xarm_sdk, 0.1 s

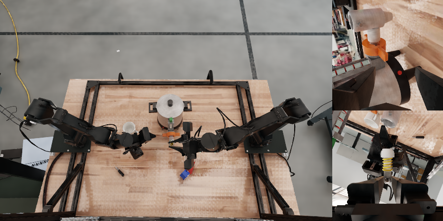R -75 -16 222, 11 93 -34, -92 -3 -39, 14. L -10 78 117, 29 -81 -51, -2 53 -85, 42. Camera -313 0 1017, 45 1 -89, 0 -100 -1
right.set_servo_cartesian([-75.3, -16.1, 221.9, -130.7, 58.8, -43.2])
right.set_gripper_position(146)
left.set_servo_cartesian([-9.7, 77.6, 117.1, -121.1, 7.7, -164.8])
left.set_gripper_position(452)

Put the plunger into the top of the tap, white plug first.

right.set_servo_cartesian([-52.5, -21.0, 212.3, -146.7, 73.7, -64.7])
right.set_gripper_position(0)
left.set_servo_cartesian([-9.7, 77.6, 117.1, -121.2, 7.7, -164.9])
left.set_gripper_position(446)
